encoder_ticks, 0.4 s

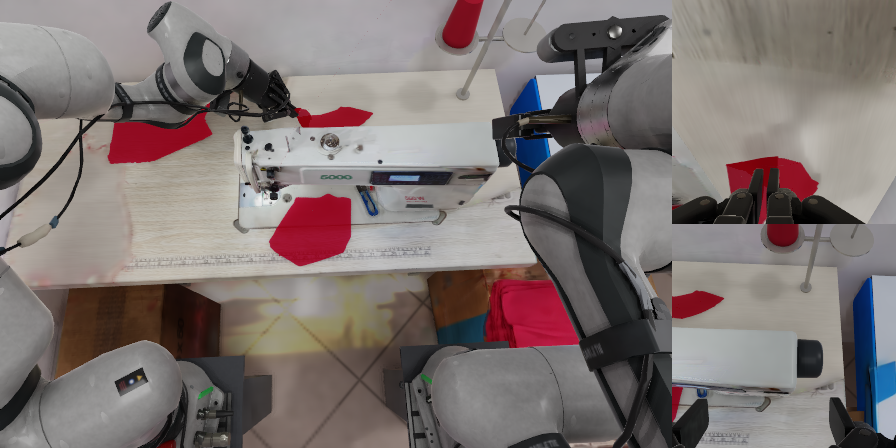R joints -1 -63 -9 -162 -7 127 -6, 353 -333 399, 48 -2 -88, 3 -100 4, 89. L joints 27 48 -43 -106 -11 147 -80, 628 35 70, -2 -59 -81, 100 -9 4, 9. Camera 47 -31 896, 33 -3 -94, -6 -100 1
2041,1327,1950,203,1970,3498,1974,89,2356,2597,1562,844,1926,3715,1133,9

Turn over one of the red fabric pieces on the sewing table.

2041,1327,1950,203,1970,3498,1974,89,2484,2707,1510,853,1882,3688,1293,0
